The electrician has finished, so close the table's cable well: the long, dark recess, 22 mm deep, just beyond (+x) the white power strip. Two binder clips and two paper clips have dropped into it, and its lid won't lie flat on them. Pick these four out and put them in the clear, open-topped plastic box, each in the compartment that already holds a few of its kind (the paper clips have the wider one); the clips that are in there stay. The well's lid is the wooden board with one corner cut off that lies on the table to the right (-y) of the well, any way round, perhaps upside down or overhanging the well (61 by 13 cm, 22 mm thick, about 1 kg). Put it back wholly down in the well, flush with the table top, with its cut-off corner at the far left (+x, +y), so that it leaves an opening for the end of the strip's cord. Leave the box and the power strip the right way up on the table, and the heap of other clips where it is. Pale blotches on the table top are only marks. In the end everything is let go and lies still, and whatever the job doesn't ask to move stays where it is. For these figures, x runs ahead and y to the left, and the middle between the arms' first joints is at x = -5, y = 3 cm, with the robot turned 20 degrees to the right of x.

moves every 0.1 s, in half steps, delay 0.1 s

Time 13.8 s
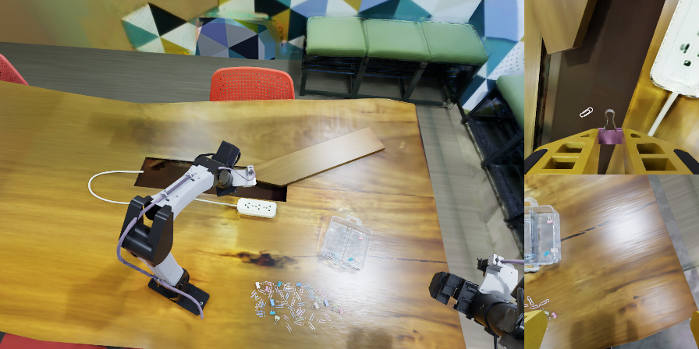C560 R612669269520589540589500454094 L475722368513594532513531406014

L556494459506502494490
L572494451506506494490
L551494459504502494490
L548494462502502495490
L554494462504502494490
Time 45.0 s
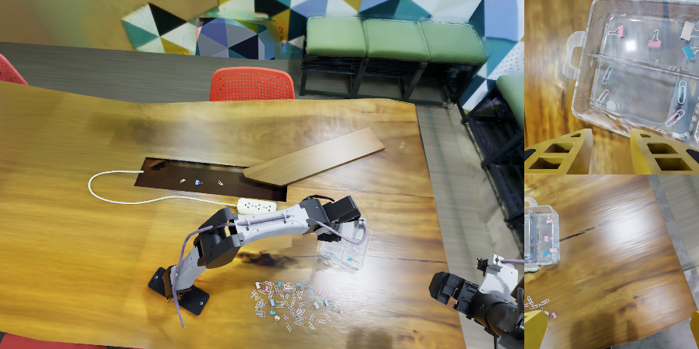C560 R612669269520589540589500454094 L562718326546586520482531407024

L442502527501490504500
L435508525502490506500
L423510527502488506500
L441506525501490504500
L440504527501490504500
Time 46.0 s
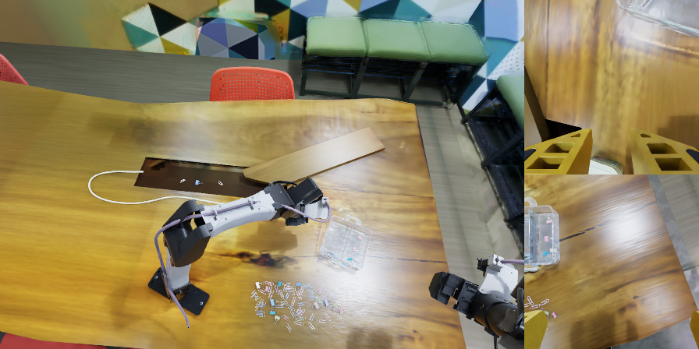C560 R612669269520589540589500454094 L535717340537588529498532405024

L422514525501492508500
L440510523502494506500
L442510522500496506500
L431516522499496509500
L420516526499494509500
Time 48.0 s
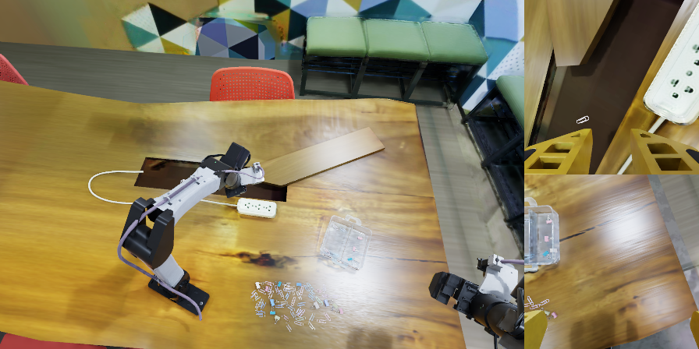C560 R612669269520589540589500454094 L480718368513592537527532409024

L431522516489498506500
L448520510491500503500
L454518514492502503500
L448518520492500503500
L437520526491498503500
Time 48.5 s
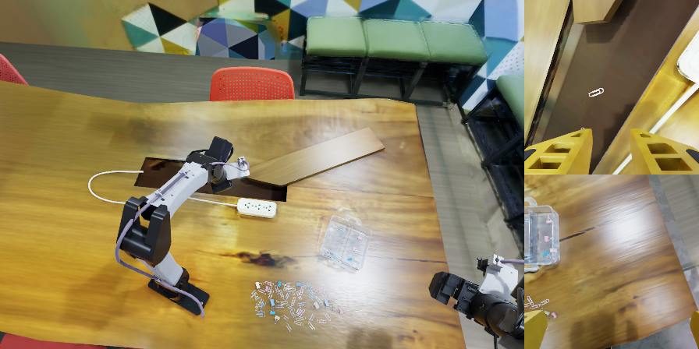C560 R612669269520589540589500454094 L466719372508593535533531411024

L455518522491500503500
L459518527492500501500
L452516532492500501500
L441518538492498501500
L457518528492500501500
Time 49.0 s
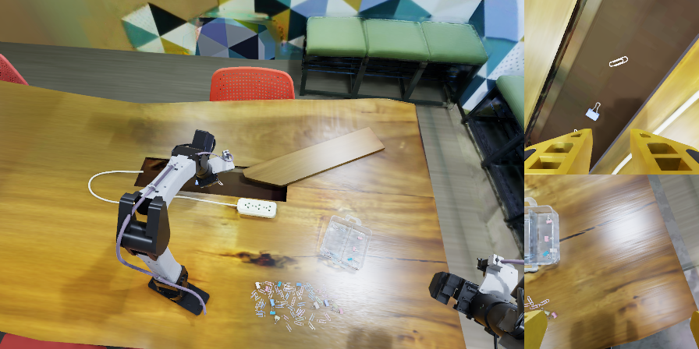C560 R612669269520589540589500454094 L452720378503594533540529413024

L459518527492500501500
L452518532491500499500
L442518539491498499500
L455520528494500500500
L459520527493500498500
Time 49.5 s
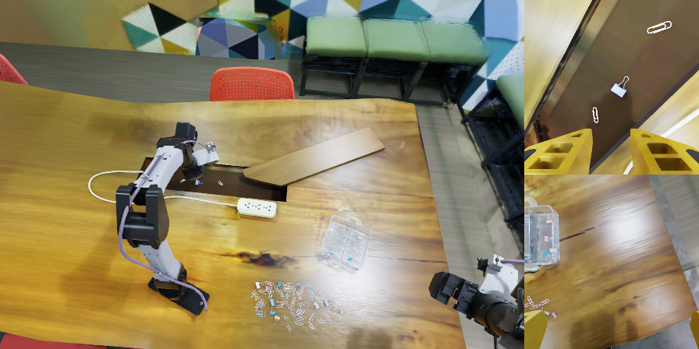C560 R612669269520589540589500454094 L438720385499595530547527416024

L452520532491500499500
L442522539491498499500
L456524530491500499500
L459536527489500498500
L459544527486500496500
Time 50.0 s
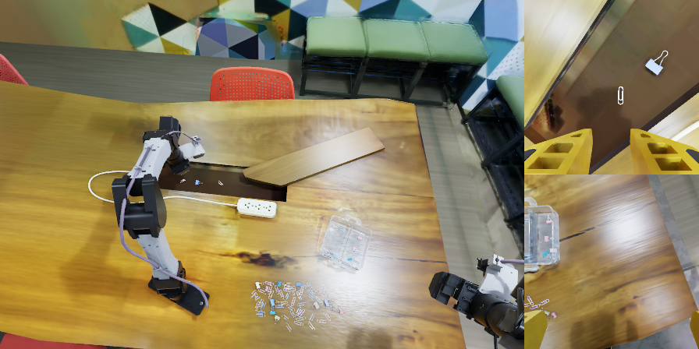C560 R612669269520589540589500454094 L425721390496596527552525418024

L457550528486498496500
L466546518486500496500
L489548510488504496500
L504550505488506496500
L509554501488506496500
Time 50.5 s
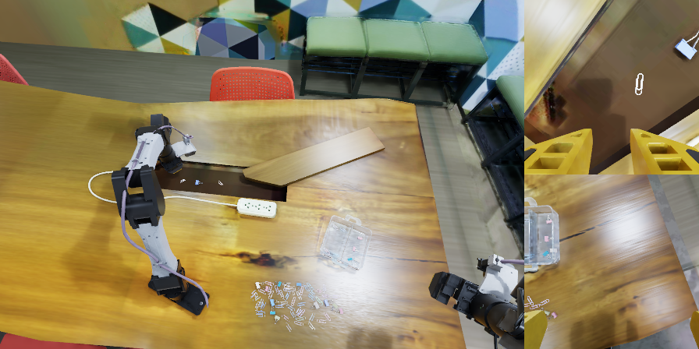C560 R612669269520589540589500454094 L416727394495598520556519420024

L509552501488506496500
L509546501488506496500
L509542501490506495500
L509540501490506495500
L509538501490506497500
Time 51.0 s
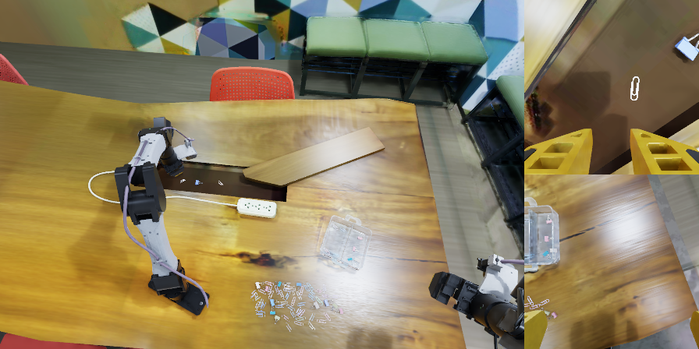C560 R612669269520589540589500454094 L416732393496599515556515419024

L511540500490506495500
L510536499492506496500
L510532499492506496500
L510528499494506496500
L510526499494506496500
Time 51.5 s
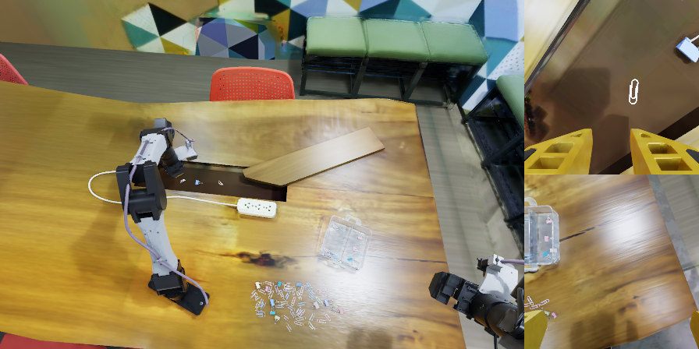C560 R612669269520589540589500454094 L416735393496599513556513418024

L510526499494506496500
L510528499494508496500
L513528500494508496500
L513526500494506496500
L513526500494506496500
L510528499494506496500
L510528499494506496500
L510528499494506496500
L510526499494506496500
L513528500494506496500
L511522500494506496500
L509518501497504497500
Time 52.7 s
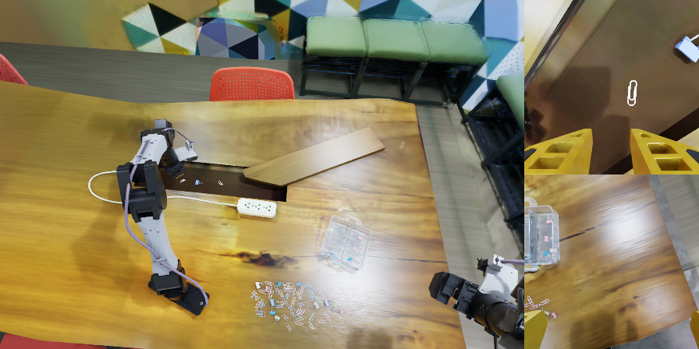C560 R612669269520589540589500454094 L416736393496599512556512418024

L509516501497504497500
L509514501497504497500
L507514502497504497500
L506514500
L507514502
L509514501497504497500
L509514501497504497500
L507514502
L506514500
L507514502
L508520499496504495500
L508526499494504496500
L510532499494504496500
L510530499494506496500
L510530499494506496500
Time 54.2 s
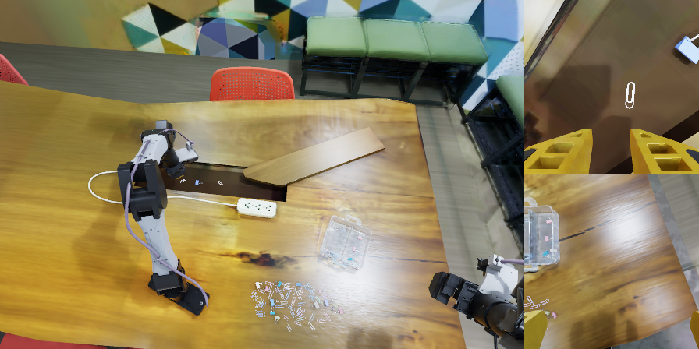C560 R612669269520589540589500454094 L416738393497599510556511418024

L510532499494504494500
L512536498494504494500
L511530500494504496500
L511528500494504496500
L511530500494504496500
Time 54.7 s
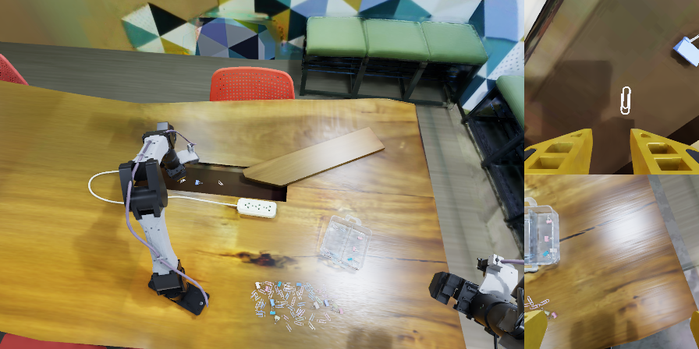C560 R612669269520589540589500454094 L417741392498600508555508417024

L510532499494504496500
L509526501496504495500
L509526501496504495500
L510530499496504495500
L510534499494504494500
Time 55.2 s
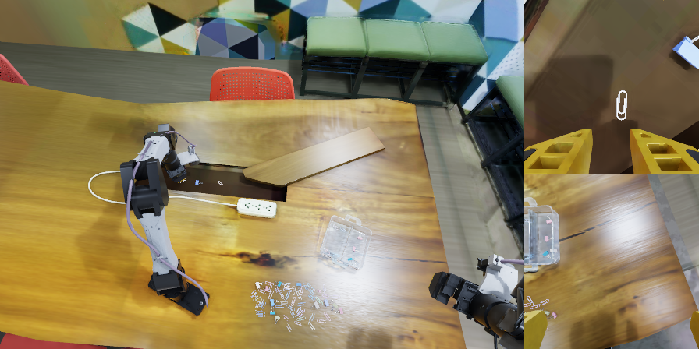C560 R612669269520589540589500454094 L417743391498600506555506417024

L510532499494504496500
L509532497494504496500
L509530497494504496500
L509532495494504496500
L509530495494504496500
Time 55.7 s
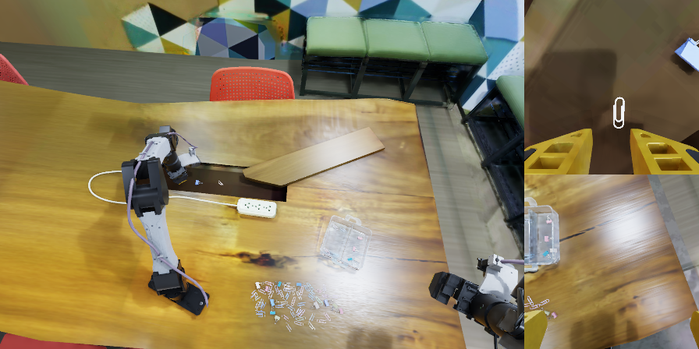C560 R612669269520589540589500454094 L417746391499600503555503417024

L509530495494504496500
L510534492492504496500
L510538492492504494500
L510534492492504494500
L510532492494504496500
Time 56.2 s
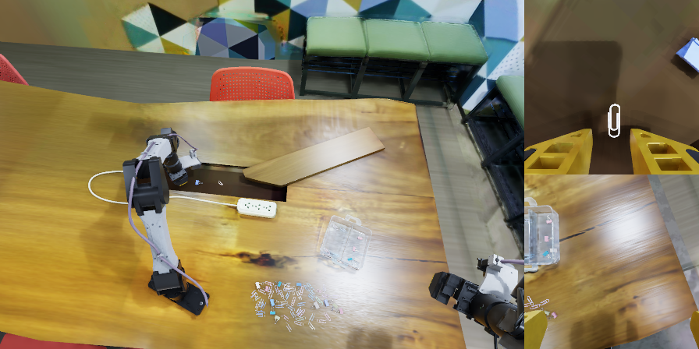C560 R612669269520589540589500454094 L417749390499600500555501417024

L511530494494504496500
L510532492492504496500
L509534490492504496500
L509534490492504496500
L500500500500500500500
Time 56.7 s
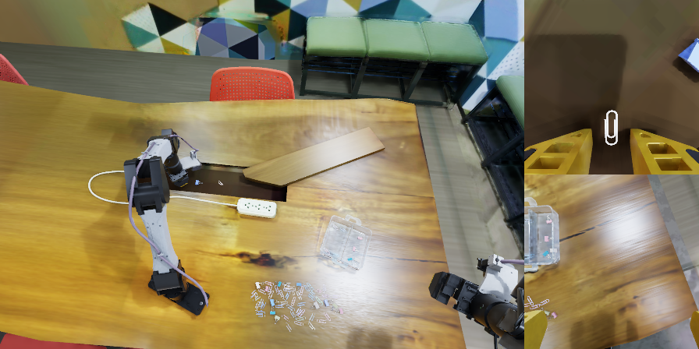C560 R612669269520589540589500454094 L417751389500600499555500417024

hold
hold
hold
hold
L503498501
L501498502500502500475
L501498502500500500475
L501498502502500499494
L501498504502500499494
L501498502500500500494
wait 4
L500454511513500502494
L498408518525500504494
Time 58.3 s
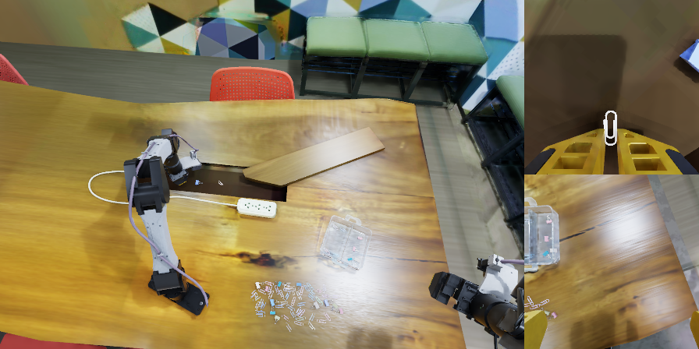C560 R612669269520589540589500454094 L417750390499600500555500417006

L503366520535502505494
L507344519542502504494
L540370494535508503494
L574408470526514502494
L596458454512516498494
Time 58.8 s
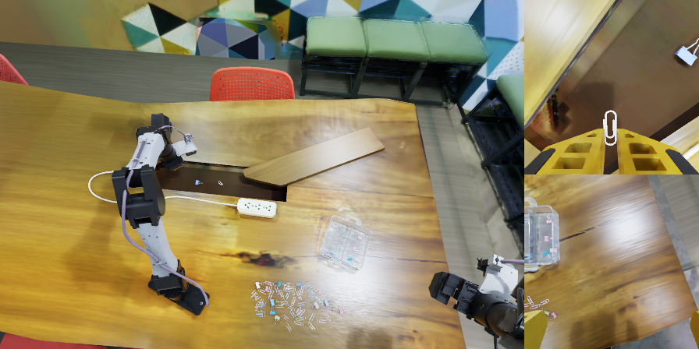C560 R612669269520589540589500454094 L419724394497597524553522418006

L595486452505516496494
L585502451501512496494
L556506461499506496494
L559504462501506497494
L565502460503508497494
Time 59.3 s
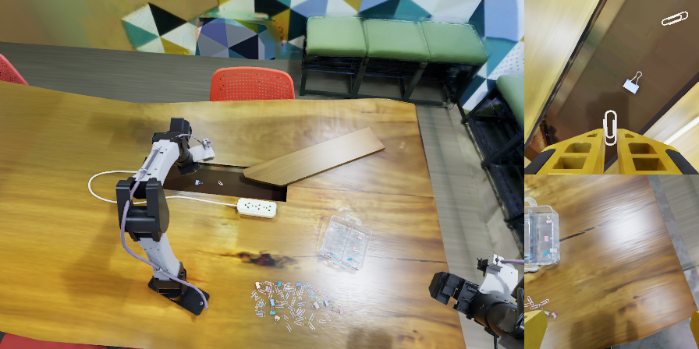C560 R612669269520589540589500454094 L436721388500596528544525414006

L580502451501510496494
L559500462501506497494
L555500464501506497494
L560504460501506497494
L576504450501510497494
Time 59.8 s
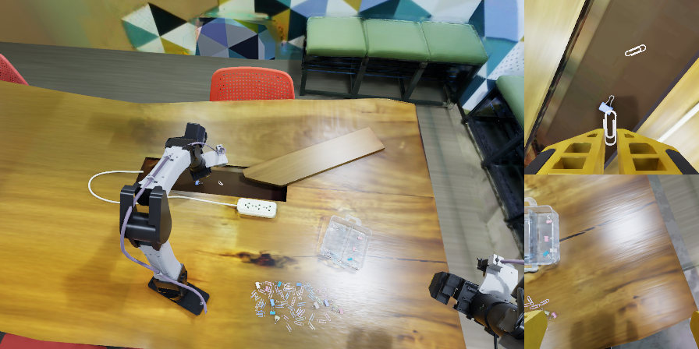C560 R612669269520589540589500454094 L449720382504596529538526411006

L554504462501506497494
L553504463499506498494
L558504459499506498494
L574506451499510498494
L552504461501506497494
